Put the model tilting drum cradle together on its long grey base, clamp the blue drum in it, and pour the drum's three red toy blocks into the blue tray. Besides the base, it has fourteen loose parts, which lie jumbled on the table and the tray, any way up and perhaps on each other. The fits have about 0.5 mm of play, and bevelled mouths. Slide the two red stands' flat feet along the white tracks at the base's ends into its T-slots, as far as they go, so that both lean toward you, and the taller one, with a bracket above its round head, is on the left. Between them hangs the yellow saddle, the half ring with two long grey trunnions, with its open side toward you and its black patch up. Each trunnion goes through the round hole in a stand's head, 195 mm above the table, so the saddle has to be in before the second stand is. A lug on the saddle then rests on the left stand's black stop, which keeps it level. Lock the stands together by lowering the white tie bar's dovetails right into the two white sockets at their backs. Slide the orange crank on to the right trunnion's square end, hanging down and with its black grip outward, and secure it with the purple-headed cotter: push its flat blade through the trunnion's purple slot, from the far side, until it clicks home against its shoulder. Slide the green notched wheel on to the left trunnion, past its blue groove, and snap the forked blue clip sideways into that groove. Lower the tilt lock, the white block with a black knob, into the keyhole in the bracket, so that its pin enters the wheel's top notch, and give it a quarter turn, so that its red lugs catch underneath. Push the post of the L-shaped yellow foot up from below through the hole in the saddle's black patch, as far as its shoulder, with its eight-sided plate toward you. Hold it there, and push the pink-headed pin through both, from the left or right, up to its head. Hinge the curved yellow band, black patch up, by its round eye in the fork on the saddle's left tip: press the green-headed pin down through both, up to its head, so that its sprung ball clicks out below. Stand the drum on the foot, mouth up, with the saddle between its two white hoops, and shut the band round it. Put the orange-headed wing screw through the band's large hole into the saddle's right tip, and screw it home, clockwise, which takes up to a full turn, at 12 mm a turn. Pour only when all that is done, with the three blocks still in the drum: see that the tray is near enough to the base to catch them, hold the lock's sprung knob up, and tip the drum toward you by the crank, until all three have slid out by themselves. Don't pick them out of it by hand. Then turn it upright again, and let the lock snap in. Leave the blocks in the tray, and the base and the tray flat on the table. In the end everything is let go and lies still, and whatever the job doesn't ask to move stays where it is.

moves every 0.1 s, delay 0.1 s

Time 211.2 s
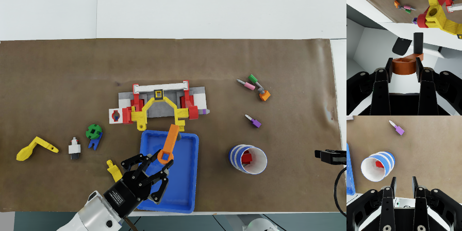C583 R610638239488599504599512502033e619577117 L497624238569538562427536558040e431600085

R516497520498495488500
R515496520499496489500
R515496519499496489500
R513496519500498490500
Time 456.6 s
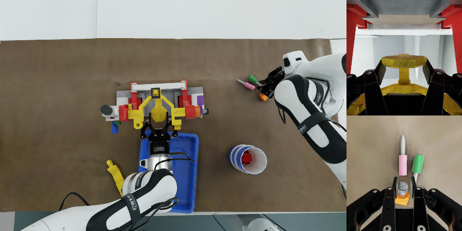C583 R596698307477596513548500588027e605591188 L486681276495523597400500494064e410586174

R499498498
R500498498
R500499498
R500499497
R500499497
R500499497
R500499497
R500499497
R500499498
R500499498
R500499498
R501499499
R501498499
R501498499
R500502499
R499506499
R499507499
R498510499501500499500
R497514499
R497514500
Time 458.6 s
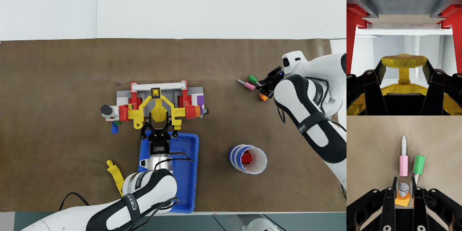C583 R595698307476596512548501588027e605591188 L486681276495523597400500494064e410586174

R496516502
R495518504
R495517505
R495519506
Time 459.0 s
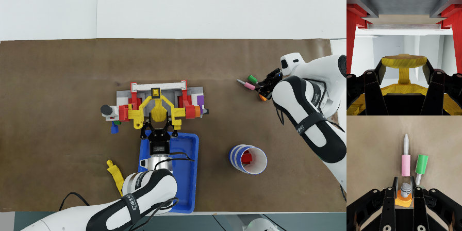C583 R595700306476597511548502588027e605592188 L486681276495523597400500494064e410586174

R495519507
R496517507
R495518507
R495519507
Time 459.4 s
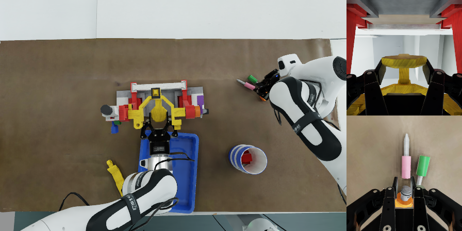C583 R594703306476597511548502588027e605593189 L486681276495523597400500494064e410586174

R495517507
R495517507
R496516507
R496514507
